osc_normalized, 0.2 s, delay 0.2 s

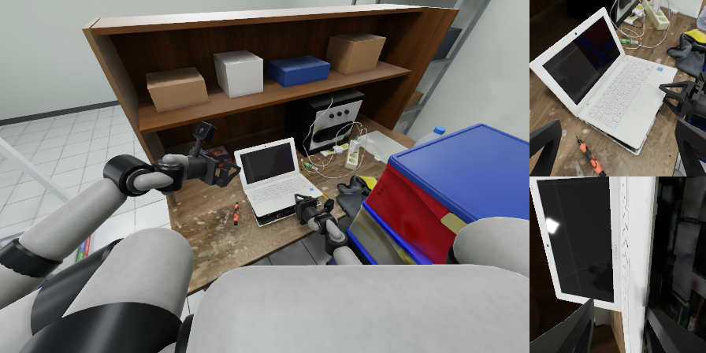R 526 -72 86, 90 33 -29, -28 -10 -96, 37. L 467 171 334, 65 -57 -50, -61 -78 10, 88. Base. Camera 62 60 699, 70 0 -72, 0 -100 0

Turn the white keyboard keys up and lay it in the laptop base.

[0.002, 0.000, -0.022, -0.006, 0.006, -0.001, -0.66, 0.000, 0.000, 0.000, 0.000, 0.000, 0.000, -0.99, 0.000, 0.000, 0.000]
